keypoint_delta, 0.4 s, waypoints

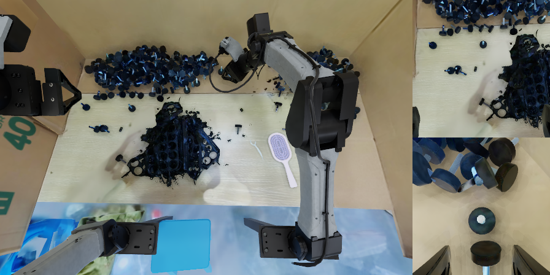R 77 580 467, -47 82 31, 59 3 81, 49. L -286 286 186, 1 87 49, 100 1 -3, 98. Camera 607, -1 94 34, 100 1 0

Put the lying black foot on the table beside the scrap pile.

R498505503503503503505501501 L500500500
